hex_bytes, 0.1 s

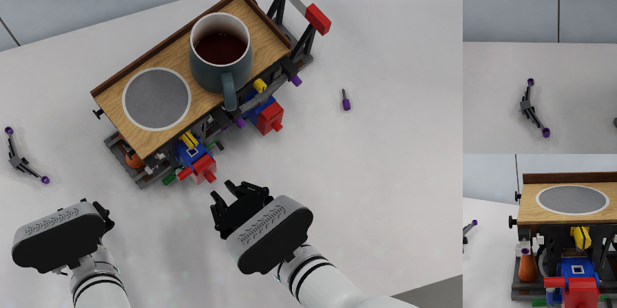R -10 835 201, -49 60 63, 78 -1 62, 19. L -223 839 174, -36 70 61, 90 8 43, 27. Camera 922, 0 96 30, 100 0 0

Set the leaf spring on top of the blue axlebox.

800800800800800800B4C8307C483785579675C8E1
